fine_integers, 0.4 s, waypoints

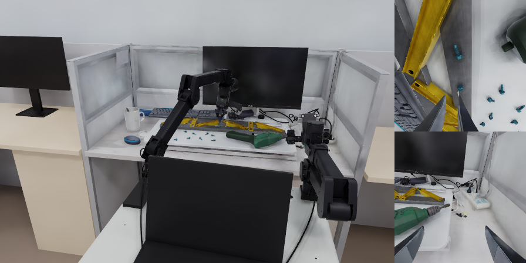R 243 -293 111, 99 2 -11, 3 -99 11, 88. L 450 99 62, 15 10 -98, -99 -3 -15, 17. Camera -964 -97 593, 90 20 -39, 22 -98 1
24291,-29321,11113,22922,1430,20510,8780,44995,9929,6208,-21379,20538,-605,1704

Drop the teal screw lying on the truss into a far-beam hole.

24292,-29323,11121,22919,1429,20513,8780,44290,10646,5663,-20755,21196,364,1616
